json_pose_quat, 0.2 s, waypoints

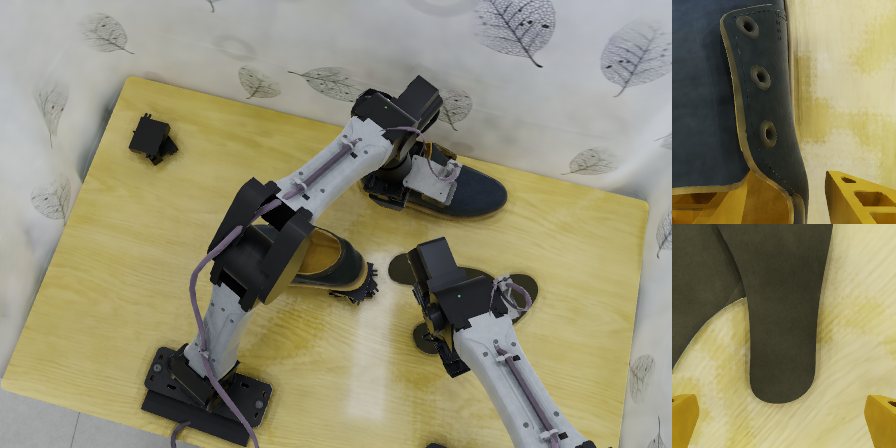R 204 -103 81, 9 -12 -99, -75 -66 2, 84. L 406 34 70, 3 -24 -97, -100 6 -5, 39. Camera 29 23 1051, 27 9 -96, 32 -95 0
{"right": {"position": [0.204, -0.103, 0.081], "rotation": [0.038, 0.910, -0.409, 0.064], "gripper": 0.084}, "left": {"position": [0.406, 0.034, 0.070], "rotation": [0.072, 0.679, -0.724, 0.100], "gripper": 0.039}}

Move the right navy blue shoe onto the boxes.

{"right": {"position": [0.204, -0.104, 0.081], "rotation": [0.037, 0.911, -0.405, 0.063]}, "left": {"position": [0.399, 0.037, 0.062], "rotation": [0.078, 0.688, -0.716, 0.085]}}
